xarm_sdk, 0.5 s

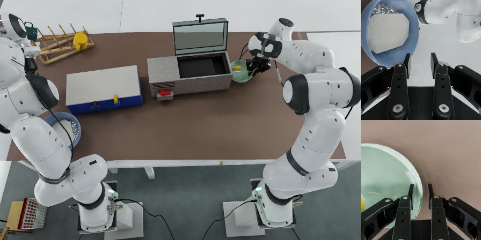R 598 -374 38, -3 19 -98, -8 -98 -19, 24. L 347 606 232, -80 -29 -53, -49 -20 85, 32. Camera -230 27 1163, 44 -1 -90, -2 -100 0
right.set_servo_cartesian([597.9, -373.5, 37.6, -169.2, 2.6, -4.1])
right.set_gripper_position(231)
left.set_servo_cartesian([346.9, 606.4, 232.1, 122.1, 1.2, -69.3])
left.set_gripper_position(315)

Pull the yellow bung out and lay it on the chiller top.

right.set_servo_cartesian([599.3, -376.3, 48.4, -169.1, 1.5, -4.0])
right.set_gripper_position(235)
left.set_servo_cartesian([347.0, 606.4, 232.2, 122.1, 1.2, -69.3])
left.set_gripper_position(314)
